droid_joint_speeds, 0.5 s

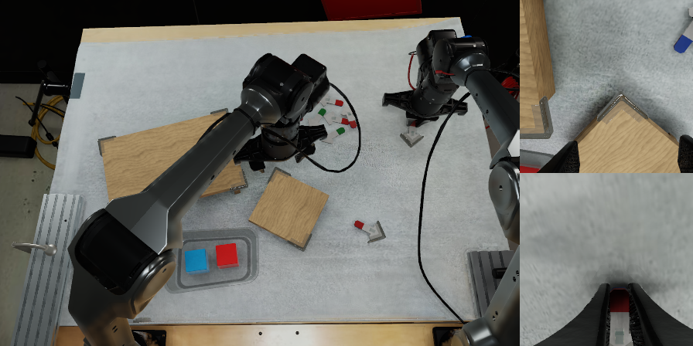R joints 3 122 -92 63 -1 -2, 444 -258 17, 1 0 -100, -16 -99 0, 12. L joints -38 111 -98 83 -1 -64, 316 27 121, 0 -1 -100, 28 -96 1, 60. Camera 18 48 837, 36 2 -93, -1 -100 -2

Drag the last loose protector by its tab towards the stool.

[0.14, -0.37, 0.37, 0.00, 0.00, 0.17, 1.00, 0.00, 0.00, 0.00, 0.00, 0.00, 0.00, 0.40]
